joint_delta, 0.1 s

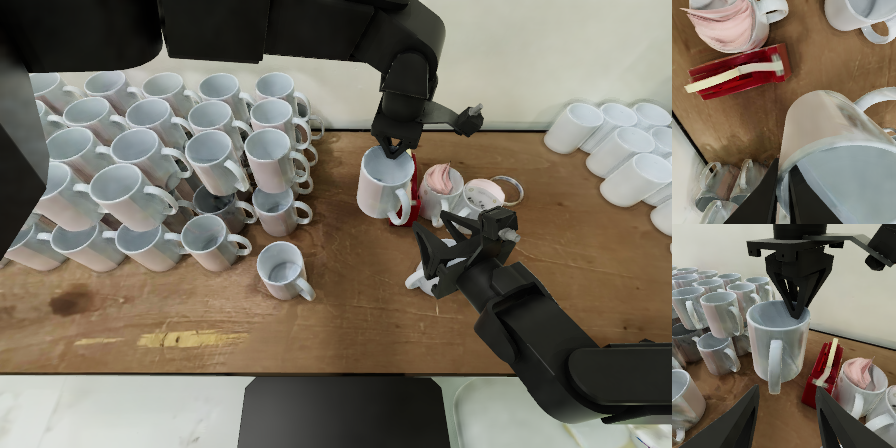R joints -27 46 93 -132 -35 -67 2, 431 -113 224, 90 39 -22, 40 -92 0, 44. L joints 87 -2 -108 68 76 -38 -65, 568 -69 227, 5 -2 -100, -95 31 -5, 7. Torso joints 60. Base. Camera 217 26 593, 50 0 -87, 0 -100 0

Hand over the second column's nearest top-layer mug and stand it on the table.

R500500499500500500500501 L500505500492500497501493 B500500500
